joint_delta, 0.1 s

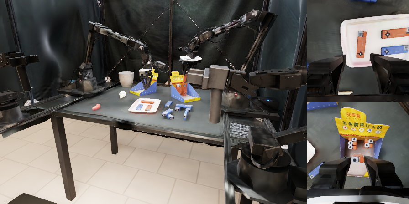R joints -26 -20 38 -5 46 15, 153 -182 161, 24 34 -91, 78 -62 -3, 25. L joints -2 20 1 1 61 -10, -22 12 97, 0 -13 -99, -100 -9 1, 45. Camera -979 -378 350, 89 33 -32, 35 -94 0

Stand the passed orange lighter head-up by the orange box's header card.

R467544515489483519475 L493545461494549496501
